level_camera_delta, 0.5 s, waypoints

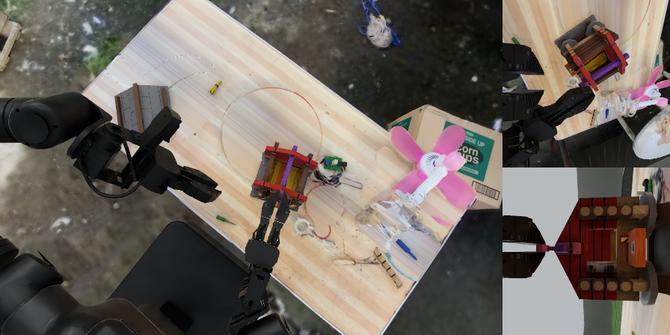R 71 757 63, 33 -1 94, -94 -1 33, 10. L -90 678 70, 63 75 -21, 41 -55 -73, 21. Camera 985, 0 98 18, 100 0 0

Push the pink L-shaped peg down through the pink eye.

R499510500500500500490 L500500500500500500501
